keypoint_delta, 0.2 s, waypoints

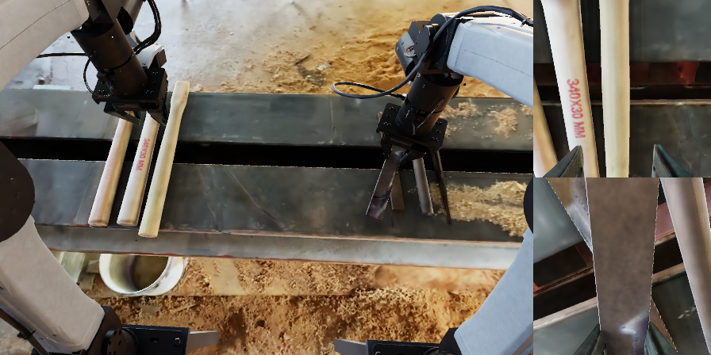R 232 504 294, 0 99 -10, 90 -5 -44, 27. L -221 435 338, 0 100 1, 100 0 -4, 44. Camera 554, -2 90 44, 100 3 0

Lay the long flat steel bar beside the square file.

R578477497513499503490503538 L500504500504500496495500496
